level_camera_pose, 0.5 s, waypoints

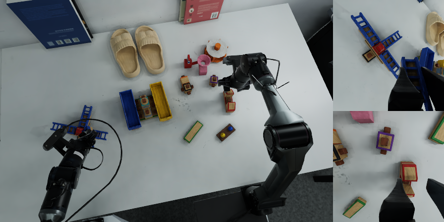R 266 852 354, 0 100 0, 100 0 7, 47. L -273 779 149, -6 76 64, 71 -42 56, 31. Camera 930, 0 96 29, 100 0 0
R566713338500600500600500507047 L432695287494576564571458556031

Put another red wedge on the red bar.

L414694288481555582593485532017
